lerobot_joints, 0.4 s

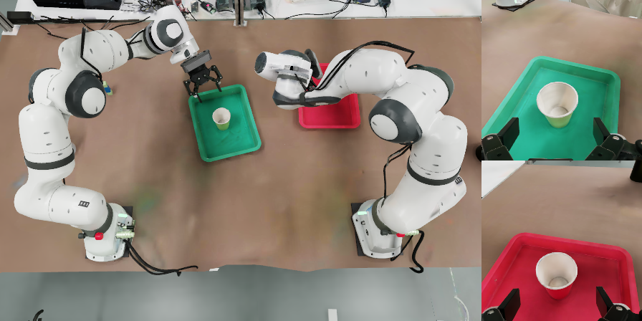R joints 29 28 11 -106 -48 100 141, 519 -321 151, 17 -73 -66, -97 -24 0, 88. L joints -10 42 -22 -84 -25 99 129, 470 121 148, -63 -40 -67, -54 84 0, 87. Camera -177 -13 1245, 32 1 -95, 0 -100 -2
{"right_j1.pos": 29.1, "right_j2.pos": 28.4, "right_j3.pos": 11.4, "right_j4.pos": -106.3, "right_j5.pos": -48.2, "right_j6.pos": 100.2, "right_j7.pos": 141.0, "right_grip.pos": 100, "left_j1.pos": -10.2, "left_j2.pos": 42.4, "left_j3.pos": -22.0, "left_j4.pos": -84.5, "left_j5.pos": -25.1, "left_j6.pos": 98.8, "left_j7.pos": 128.8, "left_grip.pos": 100}

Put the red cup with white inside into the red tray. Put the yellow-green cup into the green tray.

{"right_j1.pos": 28.9, "right_j2.pos": 28.4, "right_j3.pos": 11.5, "right_j4.pos": -106.4, "right_j5.pos": -48.2, "right_j6.pos": 100.2, "right_j7.pos": 141.0, "right_grip.pos": 100, "left_j1.pos": -9.3, "left_j2.pos": 42.4, "left_j3.pos": -22.9, "left_j4.pos": -84.1, "left_j5.pos": -24.7, "left_j6.pos": 97.9, "left_j7.pos": 128.0, "left_grip.pos": 100}
